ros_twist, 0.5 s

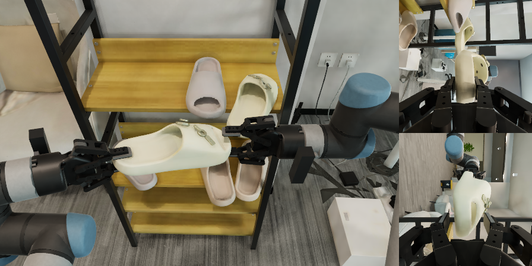R 587 -49 917, -5 100 2, 0 -2 100, 56. L 522 165 931, 40 -90 -15, 5 -14 99, 28. Camera 151 -9 1401, 69 3 -72, 4 -100 -1

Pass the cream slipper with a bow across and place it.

right_twist: {linear: {x: -0.002, y: 0.000, z: 0.002}, angular: {x: 0.00, y: -0.01, z: 0.00}}
right_gripper: {position: 0.000}
left_twist: {linear: {x: 0.000, y: -0.001, z: 0.000}, angular: {x: 0.00, y: 0.00, z: 0.00}}
left_gripper: {position: 0.000}
